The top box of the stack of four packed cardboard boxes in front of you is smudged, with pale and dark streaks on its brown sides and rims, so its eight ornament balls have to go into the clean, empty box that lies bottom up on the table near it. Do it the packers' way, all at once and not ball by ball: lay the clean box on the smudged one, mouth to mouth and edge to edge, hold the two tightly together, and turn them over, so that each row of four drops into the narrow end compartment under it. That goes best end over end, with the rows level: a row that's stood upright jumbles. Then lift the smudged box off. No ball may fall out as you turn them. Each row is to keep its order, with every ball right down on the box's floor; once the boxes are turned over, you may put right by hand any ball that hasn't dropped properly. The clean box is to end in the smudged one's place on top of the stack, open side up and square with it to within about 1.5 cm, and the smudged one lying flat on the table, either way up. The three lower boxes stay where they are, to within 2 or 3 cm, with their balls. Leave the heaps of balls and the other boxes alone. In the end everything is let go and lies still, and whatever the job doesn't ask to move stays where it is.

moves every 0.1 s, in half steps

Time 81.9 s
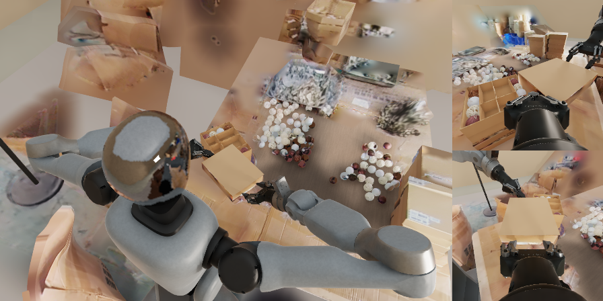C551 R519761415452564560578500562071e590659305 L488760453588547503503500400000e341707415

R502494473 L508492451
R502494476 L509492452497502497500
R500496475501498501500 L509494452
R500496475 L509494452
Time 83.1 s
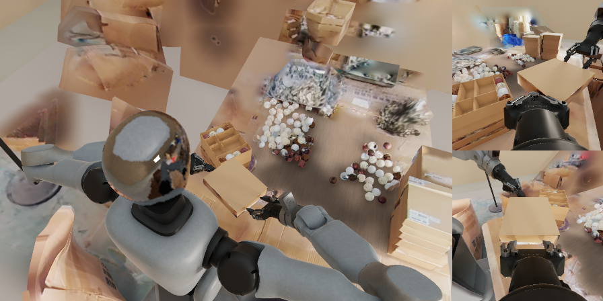C551 R523762400450565557575500566071e587664286 L490762437589546503505498400000e338710407

R499506484501498501500 L508502465
R499510484 L506508463
R499514482501498501500 L506512460
R499514482 L508512462
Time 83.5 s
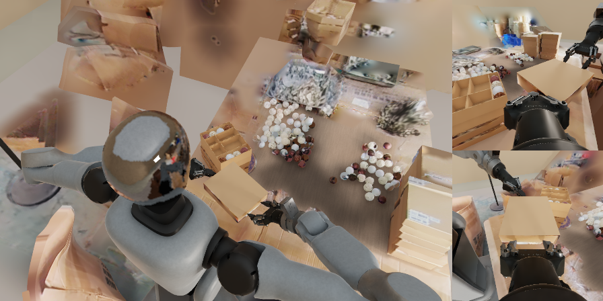C551 R524766396450566556574500567071e586666283 L490765433589546504505498400000e337711405

R499514482501498501500 L508512462497502497500
R497506489 L507506470
R497510494 L506510475
R496518496 L506516477
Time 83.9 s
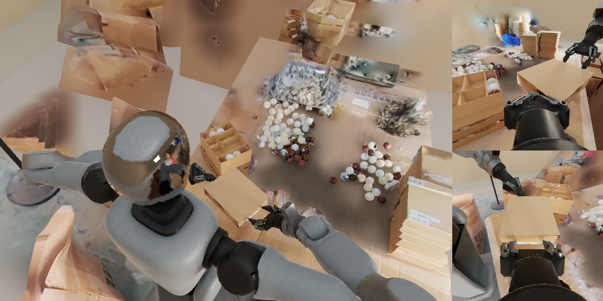C551 R524770393449566556574500567071e586668281 L491768430589546504505498400000e338713404

R496522496 L505520479
R494522497501498501500 L505520479494504497500
R494522497 L505522479494504497500
R496522496 L505522479e503522486
